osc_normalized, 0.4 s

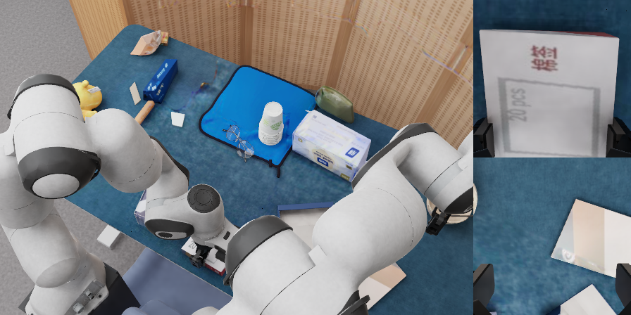R 505 -463 288, 0 -2 -100, -100 3 0, 85. L 240 -7 22, -1 1 -100, -100 -1 1, 66. Camera -118 -309 1319, 43 26 -86, 52 -86 0

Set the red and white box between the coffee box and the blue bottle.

[0.000, 0.000, 0.000, 0.000, 0.000, 0.000, -1.00, 0.001, -0.001, 0.000, 0.000, 0.000, 0.000, 0.39]
